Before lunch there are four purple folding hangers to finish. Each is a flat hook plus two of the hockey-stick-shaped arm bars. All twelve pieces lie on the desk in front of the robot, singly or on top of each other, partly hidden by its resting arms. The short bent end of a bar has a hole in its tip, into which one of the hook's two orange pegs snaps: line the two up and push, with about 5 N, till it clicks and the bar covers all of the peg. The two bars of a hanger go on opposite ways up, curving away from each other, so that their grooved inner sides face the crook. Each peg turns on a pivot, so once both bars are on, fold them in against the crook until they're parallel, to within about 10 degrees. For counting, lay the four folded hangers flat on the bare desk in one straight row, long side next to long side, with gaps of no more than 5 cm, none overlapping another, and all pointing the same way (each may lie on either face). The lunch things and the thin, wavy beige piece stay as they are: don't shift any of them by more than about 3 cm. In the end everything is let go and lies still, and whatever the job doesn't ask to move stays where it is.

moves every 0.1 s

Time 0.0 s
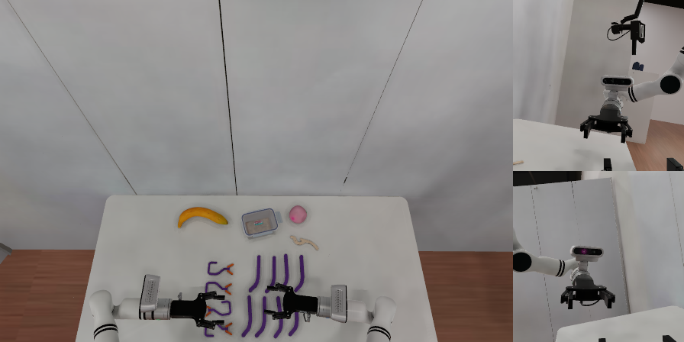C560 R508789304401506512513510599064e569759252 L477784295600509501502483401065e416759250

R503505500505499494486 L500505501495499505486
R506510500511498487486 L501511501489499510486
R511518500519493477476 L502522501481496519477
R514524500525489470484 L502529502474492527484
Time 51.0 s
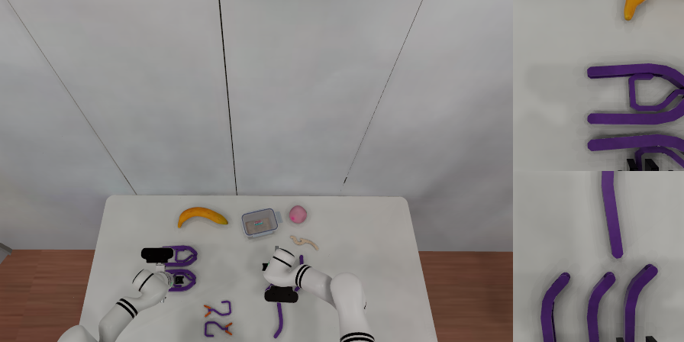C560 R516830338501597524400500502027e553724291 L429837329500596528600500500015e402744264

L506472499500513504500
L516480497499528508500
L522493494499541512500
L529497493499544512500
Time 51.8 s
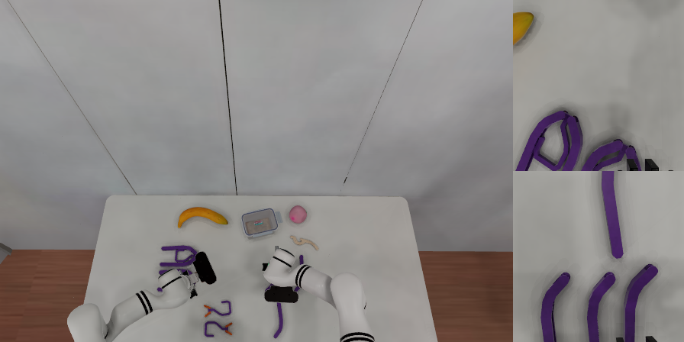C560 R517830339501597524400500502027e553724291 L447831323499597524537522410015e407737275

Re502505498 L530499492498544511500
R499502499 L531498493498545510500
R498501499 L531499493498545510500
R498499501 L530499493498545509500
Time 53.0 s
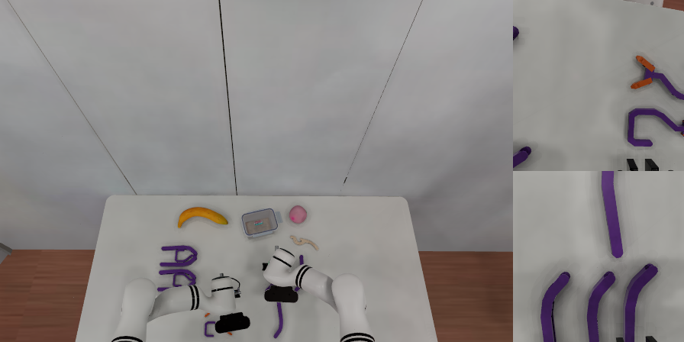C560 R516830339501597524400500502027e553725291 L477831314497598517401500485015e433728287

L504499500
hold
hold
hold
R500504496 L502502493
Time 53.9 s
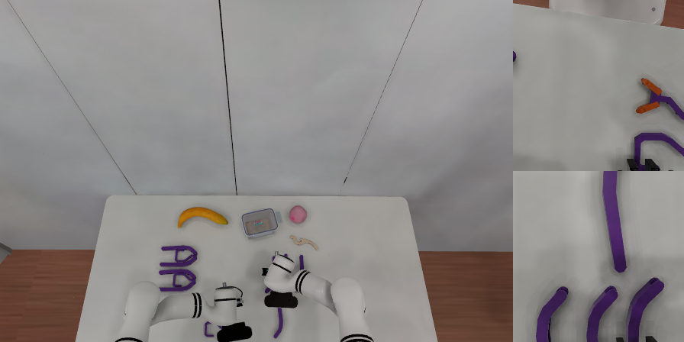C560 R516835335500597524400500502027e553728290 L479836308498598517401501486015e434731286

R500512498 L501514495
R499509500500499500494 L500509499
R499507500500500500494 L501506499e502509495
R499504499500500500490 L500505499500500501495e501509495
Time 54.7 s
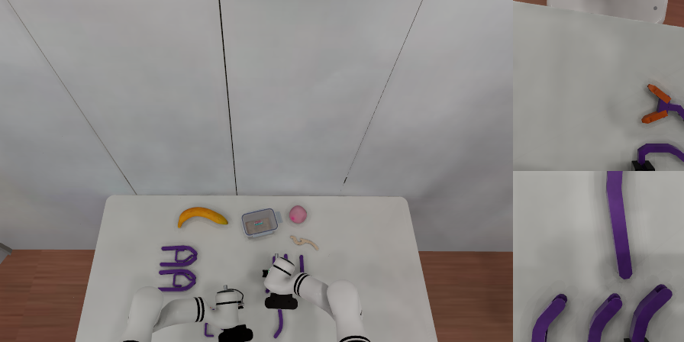C560 R517839335500597524400500501012e552731288 L479840308497598518401500485005e435735284

R499499500500500500490 L500499499500500500495
R499496500500500500489 L499495499500500500495
R499492500 L499492499
R498480498500503504490 L500478502500498496495
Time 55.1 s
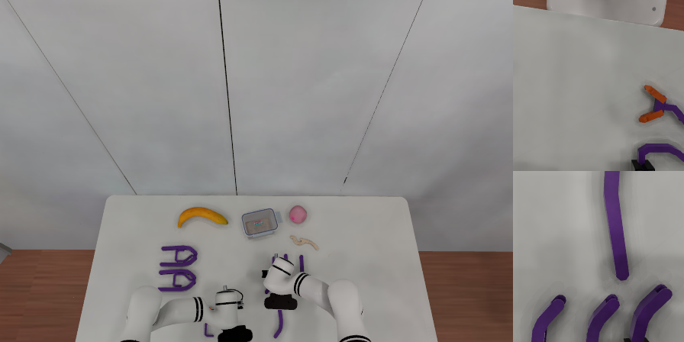C560 R515837334499597524400499502012e554730288 L479837307499598517401501485005e432734284

R495471495499505508490 L501466502499495492495
R488477484496514520490e547499492 L499459506498487478495
R481486473493522530490e559515476 L499457507496481466495
R481494466489524533490 L492459509492478463495
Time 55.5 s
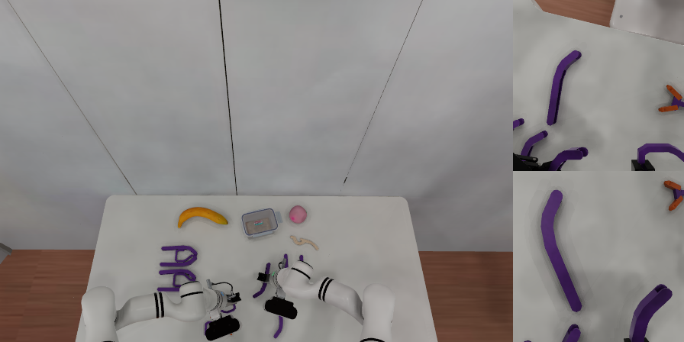C560 R507829325472594519409467525012e571731283 L483820308532593515412535467005e409730279

R480496465487524533490 L493461507489478462495e429506447
R477495464483524534490 L495460507486479461495e449512445
R476495464480523534490 L497461504483480461495
R475495465477522533490 L499460505479481461495
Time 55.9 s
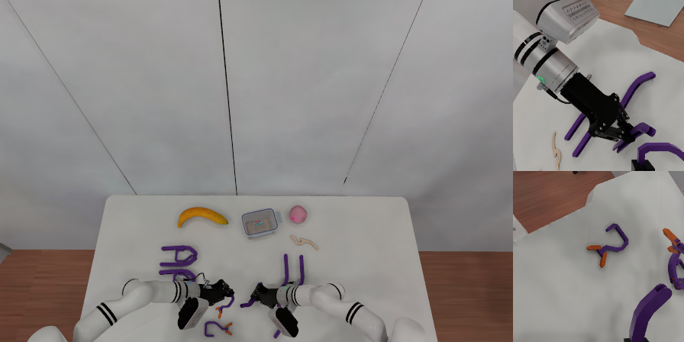C560 R497826311435575513445442560012e583743266 L482802312574566514454565440005e391735261

R472495462475519533490 L502459502476486460495
R470494461471516533490 L505460501476490462495
R469493461469514534490 L506461501478493464495
R469489465471511531490 L506470500485497474495
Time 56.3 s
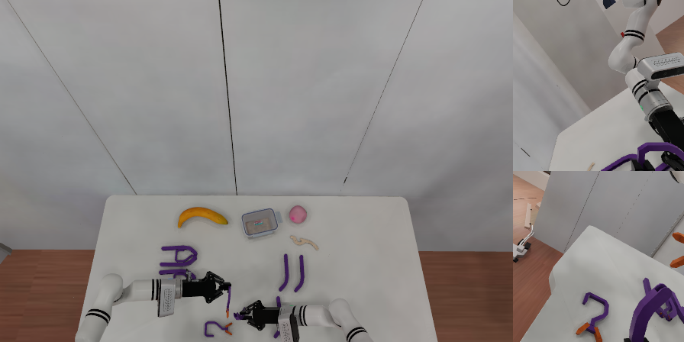C560 R487824296410543507486457589012e576756253 L482788313596525512496555417005e397745256

R470486468472507529490 L506479500490499483495
R480481487484503518490 L504488500496501492495
R487477502494501508490 L503496499499501497495
R496486506 L502497500
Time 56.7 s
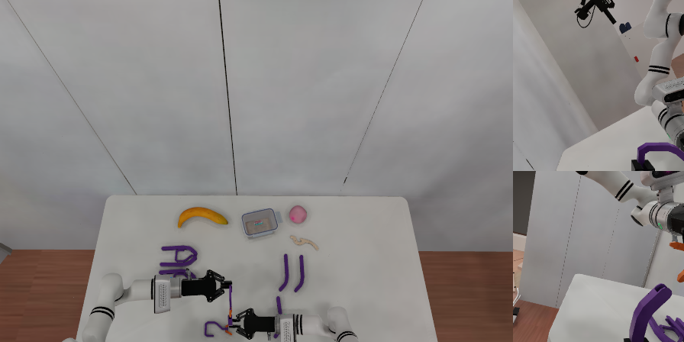C560 R480817292403523504498474597012e566759254 L483784313598516510501550413005e400747258

R502498503
hold
hold
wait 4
R501497500
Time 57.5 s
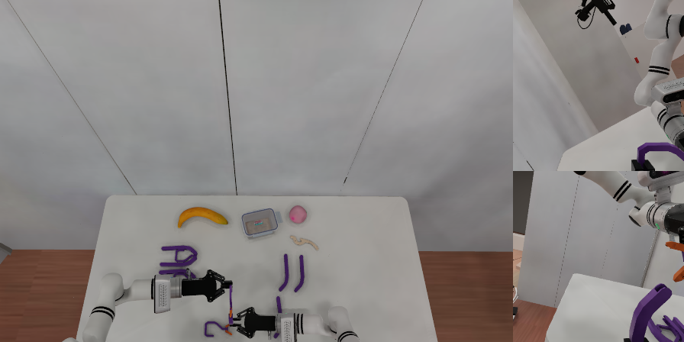C560 R480817292403523505498474597012e567759254 L483783313598515510501550413005e401747258

R502494501499499500490
R503494502
R501494503
R500492505
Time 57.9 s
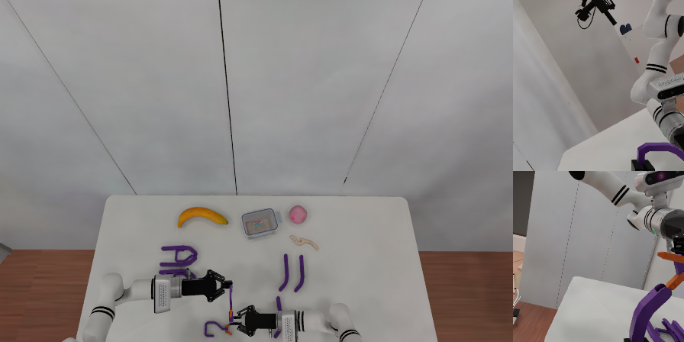C560 R481814293403523503497475597012e569758254 L483783313598515510501550413005e401747258

R501491506
R500489507
R499487507 L500502499
R500490505 L500502499
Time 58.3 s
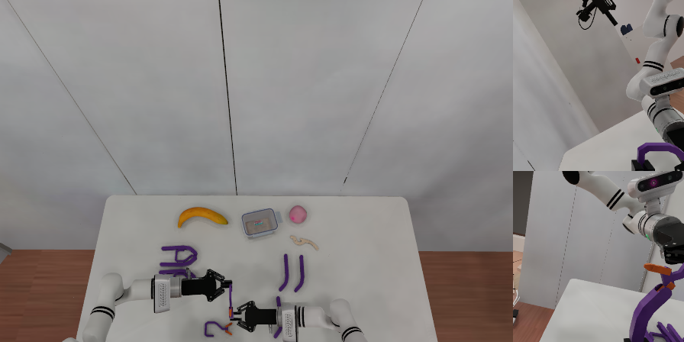C560 R481810295403524503497475597012e572757254 L483783313598514510502550413005e401747258

R501493504
R500495503
R499496502 L500502499
R499496502 L500502499
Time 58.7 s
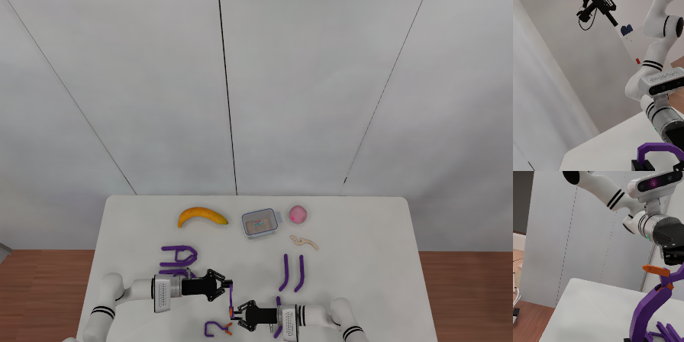C560 R481810296403524503497475597012e573757254 L483783313598514510502550414005e401747258

R499496502 L499502499
R498497502
R498497501
R499497501
R499497502
hold
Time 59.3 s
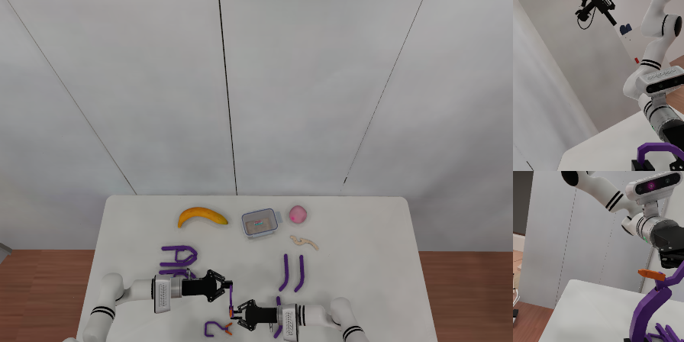C560 R481809296403524503497475597012e573757254 L483783313598515510501550413005e401747258

hold
R500500500500500500514
R499501499500500500509
R502500499501500500513
R506502497500499499506 L501498501
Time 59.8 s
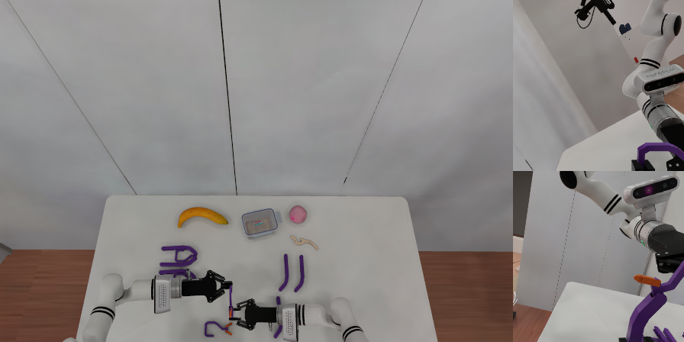C560 R481808296403522504498474597023e573757253 L483784313598515510501550413005e401747258

R517501497500500499505 L501498501
R525500498 L501498501
R534506507509498489500 L500503500492498504495
R539512517518496481500 L500509499484497508495
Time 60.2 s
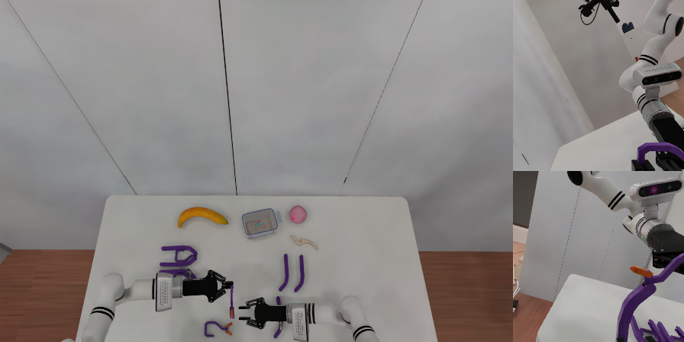C560 R490807299404529504494466594026e580754253 L484784313598519510501542409005e399745258

R541518524522495475500 L496520496473494514495
R539521525523493473500 L495527495463491519495
R537519527523490473500 L494528496462487522495
R538519527522489472500 L495527498464485523495
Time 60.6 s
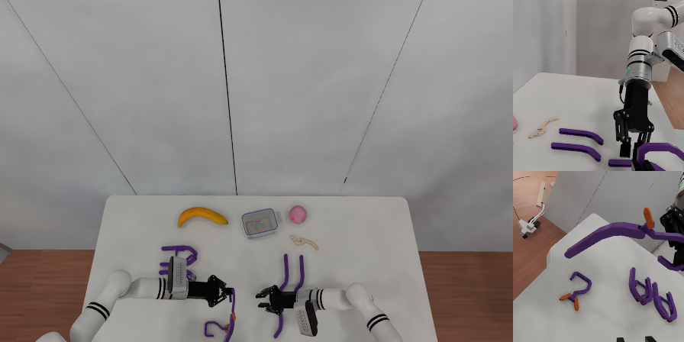C560 R504814309420559509468445577026e589745257 L483795310587548506513487402005e392735261

R537517528521487472500 L495526497466482523495
R538516529520486472500 L495525498468480524495
R537515530519484472500 L496524498471478524495e515463538
R537515530518483472500 L497523500473476524495e527467540
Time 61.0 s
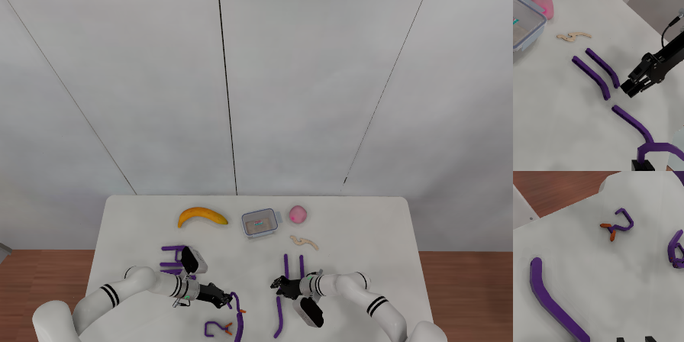C560 R518821320445582514433446551026e591734268 L480807307565576499555452431005e395720274

R536514531516482472500 L498524498475474525495
R536513530514481472500 L499523498477473526495
R535512530512480472500 L501522498481471526495
R535512530511480472500e475493523 L502523495483470527495e559498523
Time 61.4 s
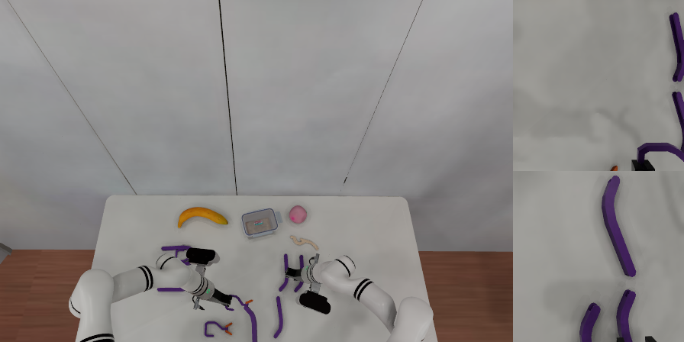C560 R532826331476595520406472521026e585728279 L478818305534594491593465485005e414710289

R528510526508483475500e474498519 L503522494486471526495e558511514
R524510520505485478500 L502524492488472525495
R517507515503489485500 L502518492492480519495
R512504511502493490500 L504511492495487513495
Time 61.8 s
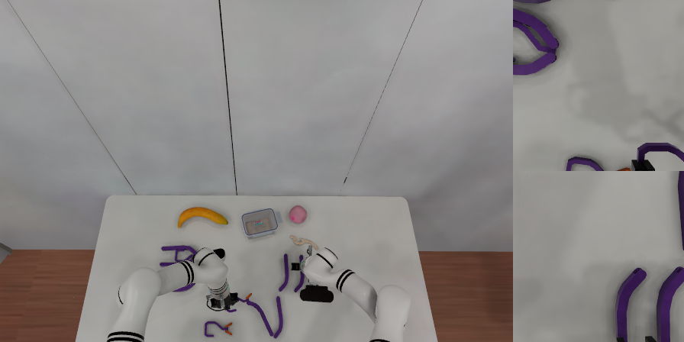C560 R540829339497597523400496502026e576727284 L477826304508598484597496525005e435714292

R508503505501496494500 L502505495498494506495e514512497
R504501503501498497500 L502502497e501509498
R504501502 L499502498
R504500502 L501501499
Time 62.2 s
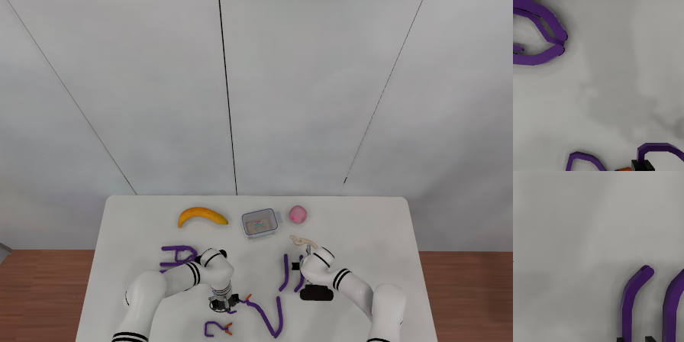C560 R541830339499597524400499499026e574727285 L478827303505599483596500528005e437717291

R504500501
R504500501
R503500501
R502500501
